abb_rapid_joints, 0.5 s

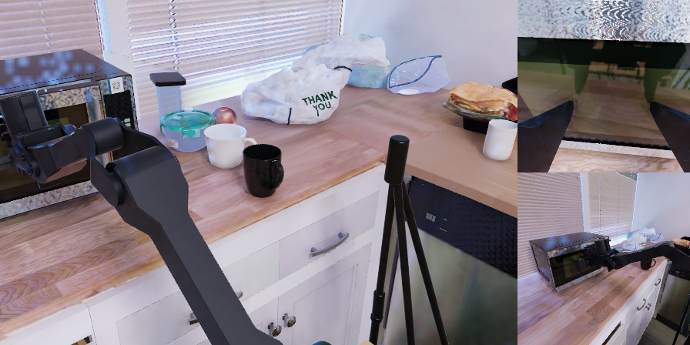R joints 6 137 109 11 7 2, 683 55 157, 96 -2 -29, -2 -100 1, 86. Camera -231 218 541, 68 -56 -47, -63 -77 0
MoveAbsJ [6.4,136.6,108.7,11.1,7.2,1.9], vmax, fine, tool0;
g_MoveTo 86.0;

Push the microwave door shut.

MoveAbsJ [5.8,138.6,112.4,9.0,5.5,1.6], vmax, fine, tool0;
